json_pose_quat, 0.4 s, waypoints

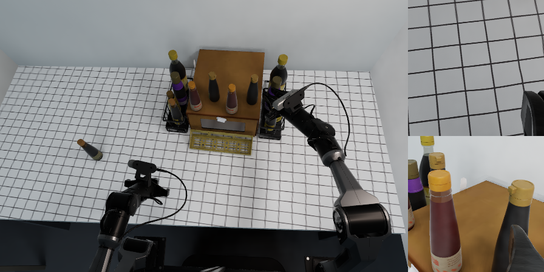R 510 -91 290, 75 64 -17, 65 -76 0, 30. L 214 273 179, 52 -8 -85, -15 -99 0, 0. Camera -6 2 1029, 42 13 -90, 11 -99 -10
{"right": {"position": [0.510, -0.091, 0.290], "rotation": [0.223, -0.719, -0.264, -0.603], "gripper": 0.030}, "left": {"position": [0.214, 0.273, 0.179], "rotation": [0.020, 0.959, -0.071, 0.272], "gripper": 0.000}}

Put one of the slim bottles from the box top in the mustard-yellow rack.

{"right": {"position": [0.514, -0.094, 0.291], "rotation": [0.215, -0.724, -0.257, -0.602]}}
